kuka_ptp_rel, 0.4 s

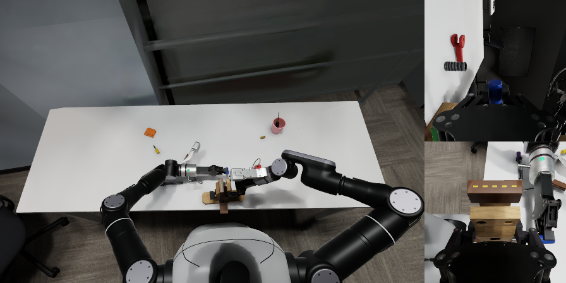R joints 114 58 -125 -121 69 17 31, 306 -35 197, -2 72 -70, 100 3 -1, 48. L joints -63 34 105 -65 -129 43 -49, 405 -24 108, -6 -100 -2, 1 -2 100, 16. Camera 59 29 1159, 43 0 -90, -5 -100 -2

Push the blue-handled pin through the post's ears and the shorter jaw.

R: GRIP(4.5)
L: PTP_REL {A1 0.21, A2 0.32, A3 -0.01, A4 -0.71, A5 0.95, A6 -0.41, A7 -0.77}
L: GRIP(0.0)
